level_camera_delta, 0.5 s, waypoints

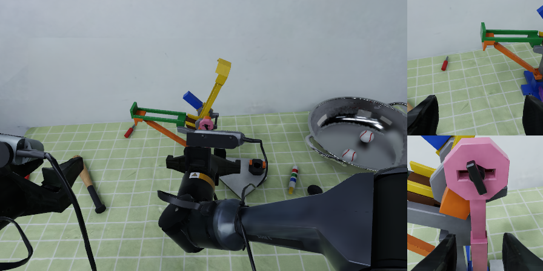R -15 402 373, 13 31 94, 99 1 -14, 30. L -229 266 227, 18 40 90, 98 4 -21, 59. Camera 547, -5 70 71, 100 7 0

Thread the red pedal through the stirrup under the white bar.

R498495490501500500501 L488501517501494503501
